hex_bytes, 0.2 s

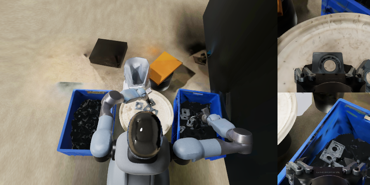R 547 1402 535, -20 86 46, 92 0 40, 97. L 152 1447 686, 39 91 13, 48 -8 -87, 81. Camera 1471, 2 87 48, 100 -2 0

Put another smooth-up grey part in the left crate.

8008008008008008000F38128027FB7FF8098059D7
